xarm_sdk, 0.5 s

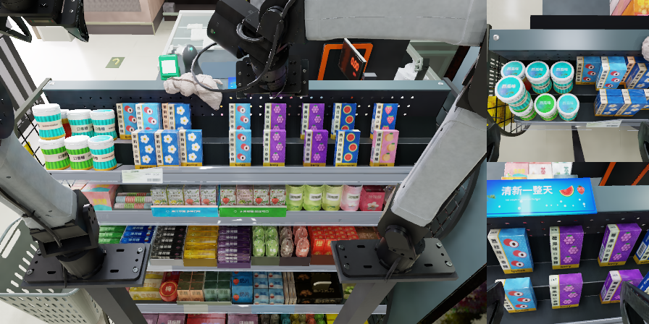R 275 -69 213, 68 -14 -72, -11 -99 9, 85. L 275 323 325, 50 0 -87, -1 -100 -1, 98. Camera -279 4 551, 71 -2 -70, -2 -100 0
right.set_servo_cartesian([275.0, -68.6, 212.8, 172.6, -43.6, -1.0])
right.set_gripper_position(734)
left.set_servo_cartesian([274.7, 323.4, 324.6, -179.5, -30.0, -0.8])
left.set_gripper_position(850)

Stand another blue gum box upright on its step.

right.set_servo_cartesian([266.1, -153.7, 319.2, 179.5, -31.4, 2.4])
right.set_gripper_position(850)
left.set_servo_cartesian([274.6, 323.3, 324.9, -179.5, -30.0, -0.8])
